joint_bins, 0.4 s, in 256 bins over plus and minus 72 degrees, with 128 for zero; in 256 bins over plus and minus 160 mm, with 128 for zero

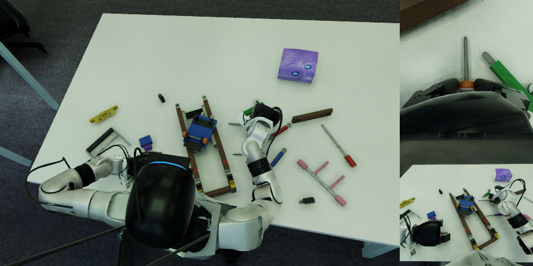R joints -35 -22 24 4 -54 50 39, 373 -116 11, 2 50 -87, 100 -4 1, 18, tips -28 75 127, -28 100 122, -56 44 53. L joints 6 94 -31 -29 76 -20 48, 172 155 11, 28 -7 -96, -24 -97 0, 29, tips 24 64 122, 29 104 124, 53 40 49. Camera -98 -164 902, 42 21 -88, 20 -97 -14

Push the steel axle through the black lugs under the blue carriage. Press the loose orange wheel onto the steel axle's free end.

128 128 128 128 128 128 128 0 128 128 128 128 128 128 128 128 128 111 119 127 135 122 111 121 98 128 127 128 128 128 128 128 128 128
